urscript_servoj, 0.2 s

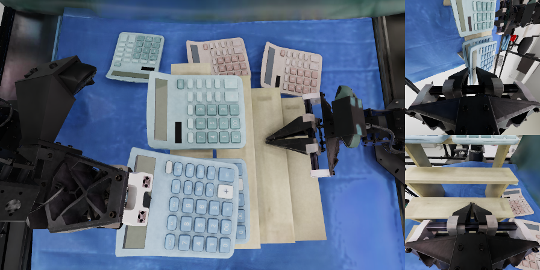R joints 2 -12 68 3 -30 -1, -17 -116 129, -2 92 -40, 100 3 1, 0. L joints -25 -12 1 8 74 -111, -138 101 328, -5 -46 -89, -6 -88 46, 17. Camera -142 5 680, 24 4 -97, 1 -100 -4
servoj([0.0373, -0.2147, 1.1890, 0.0469, -0.5318, -0.0239]) # right
rq_move(255) # right
servoj([-0.4308, -0.2176, 0.0235, 0.1449, 1.2844, -1.9363]) # left
rq_move(192) # left

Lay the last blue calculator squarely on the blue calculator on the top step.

servoj([0.0406, -0.2159, 1.1917, 0.0432, -0.5128, -0.0208]) # right
servoj([-0.4402, -0.1861, -0.0313, 0.1842, 1.3061, -1.9812]) # left
rq_move(255) # left
